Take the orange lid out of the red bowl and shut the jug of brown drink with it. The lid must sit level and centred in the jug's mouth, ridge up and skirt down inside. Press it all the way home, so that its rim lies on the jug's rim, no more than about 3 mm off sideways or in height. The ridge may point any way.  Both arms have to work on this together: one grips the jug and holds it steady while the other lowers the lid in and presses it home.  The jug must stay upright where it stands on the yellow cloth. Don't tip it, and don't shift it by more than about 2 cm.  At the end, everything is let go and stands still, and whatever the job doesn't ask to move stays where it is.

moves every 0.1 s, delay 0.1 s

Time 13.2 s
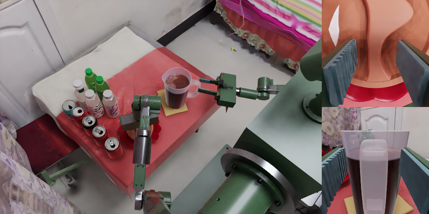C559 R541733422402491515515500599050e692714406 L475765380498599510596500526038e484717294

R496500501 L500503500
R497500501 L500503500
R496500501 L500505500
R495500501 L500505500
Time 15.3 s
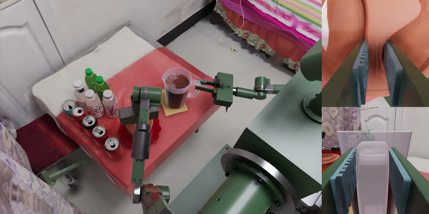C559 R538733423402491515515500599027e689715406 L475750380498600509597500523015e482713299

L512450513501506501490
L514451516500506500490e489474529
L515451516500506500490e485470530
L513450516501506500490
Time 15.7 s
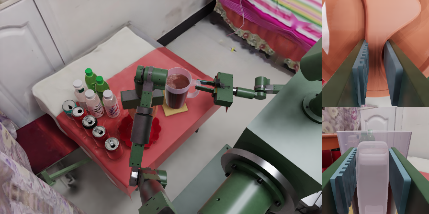C559 R538733423402491515515500599027e689715406 L481730386498600509599500515015e480703311

L519455520501506500490
L523459525500506500490e495463531
L525474526500505500490e493466525
L523486526501505501490
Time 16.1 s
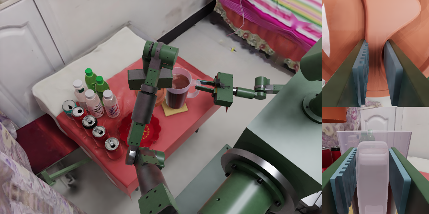C559 R538733423402491515515500599027e689715406 L488714393500600509600500507015e478692322

L524493523500504500490
L525497524500504500490e501477516
L525501525500504500490e498476515
L523502524500503501490
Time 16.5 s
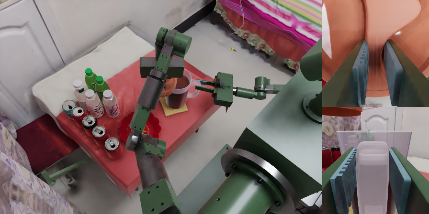C559 R538733423402491515515500599027e689715406 L500710405500600509600500500015e480682330

L513501514
L513502512
L514505514e503489507
L514506514e503488507
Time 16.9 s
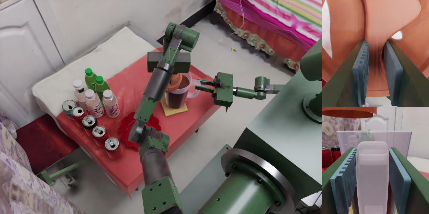C559 R538733423402491515515500599027e689715406 L506712412499600509600501499015e483676335

L510503511501501500490
L508502507
L507503506
L506504506
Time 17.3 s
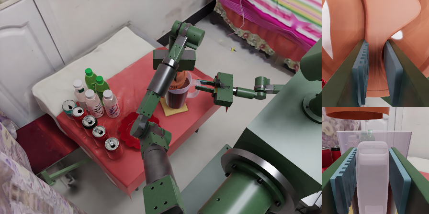C559 R538733423402491515515500599027e689715406 L510713416500600510600500498015e484673337

L505504505
L504503503
L504502503
L503502503e499495502
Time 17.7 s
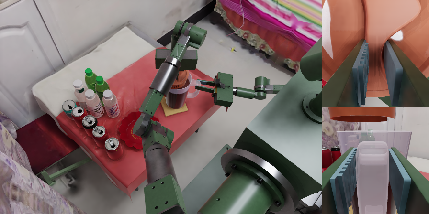C559 R538733423402491515515500599027e689715406 L512715418500599510600501498015e486672338

L503503503e499495502
L502502503
L501501502
hold
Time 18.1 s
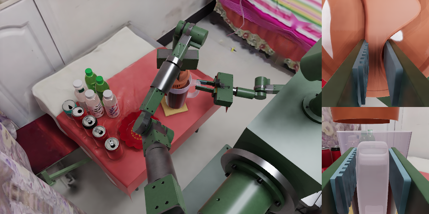C559 R538733423402491515515500599027e689715406 L513716419500600510600500498015e486671338

hold
hold
L502501501
L504502502
L504502503
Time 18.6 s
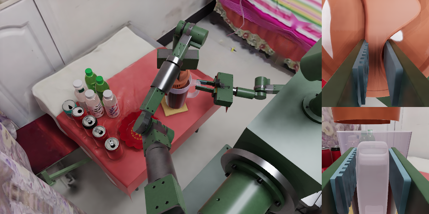C559 R538733423402491515515500599027e689715406 L513716419500599510600501498015e487671338

L504503503
L504503502
L504503502
L503503503
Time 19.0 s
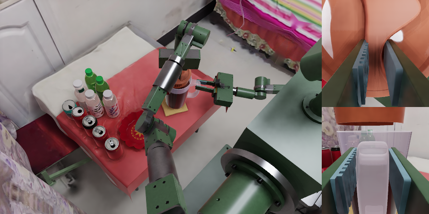C559 R538733423402491515515500599027e689715406 L515717420500599510600501498015e488670339

L504502503499500499490
L504502503
L503502503
L502502501
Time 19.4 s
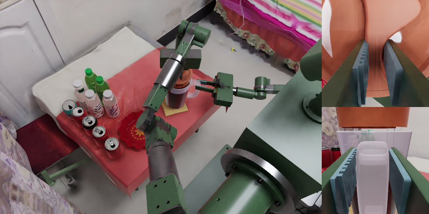C559 R538733423402491515515500599027e689715406 L517719422500600509600500498015e489669340

L501503500
L500504500
L500505500
L500506500
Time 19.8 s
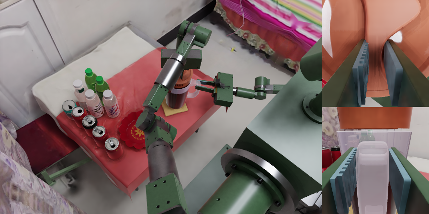C559 R538733423402491515515500599027e689715406 L517719422500600510600500497015e489669340

L500504500
L500504500
L500505500
L500506500
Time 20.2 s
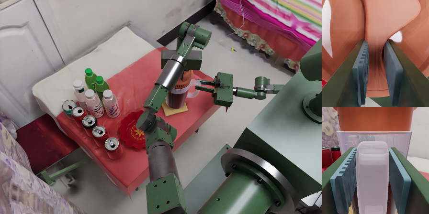C559 R538733423402491515515500599027e689715406 L518721422501600510600500497015e489669340

L500505500
L500505500
L500505500
L500505500
